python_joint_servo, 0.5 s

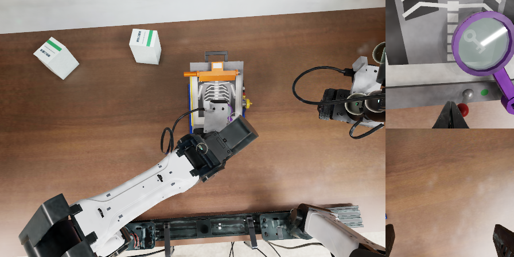R joints -17 74 75 -71 -1 -3, 267 -327 240, 34 -8 -94, -26 -97 -1, 80. L joints -58 92 65 -34 -24 -47, 262 -39 153, 56 -16 -81, -12 -99 11, 0. Camera 61 30 791, 31 -1 -95, -7 -100 -1
right.servo_j([-0.301, 1.295, 1.306, -1.237, -0.026, -0.046])
right.gripper.move(0.080)
left.servo_j([-1.005, 1.602, 1.126, -0.601, -0.415, -0.820])
left.gripper.move(0.000)

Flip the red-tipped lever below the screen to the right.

left.servo_j([-0.991, 1.602, 1.100, -0.587, -0.396, -0.812])
